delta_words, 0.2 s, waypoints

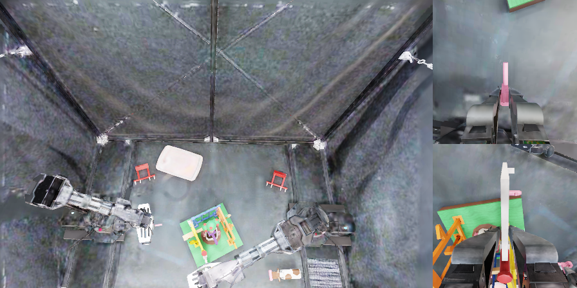R -1 1067 -6, -2 100 8, -96 0 -28, 8. L -257 1178 170, 0 100 4, 16 4 -99, 9. Camera 1249, 3 90 44, 100 -3 0

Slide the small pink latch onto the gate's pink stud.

R right 0 tipaway 0 close 8 L right 16 up 22 near 9 tipaway 3 tipright 4 close 9
